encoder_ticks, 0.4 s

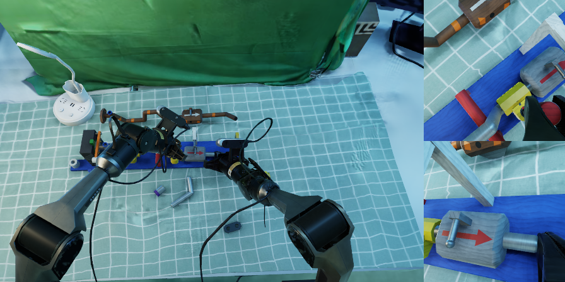R joints 31 112 -53 0 -16 28, 416 -71 27, 66 36 -66, 14 -92 -36, 0. L joints -30 108 -90 -8 48 15, 414 57 118, 33 -30 -90, -64 -77 2, 18. Camera 48 -27 902, 43 -3 -90, -3 -100 2
2401,3323,1448,2051,1872,2371,0,1708,3280,1029,1955,2590,2223,18

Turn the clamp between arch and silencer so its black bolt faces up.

2399,3323,1449,2022,1861,2390,0,1708,3284,1003,1959,2617,2218,2
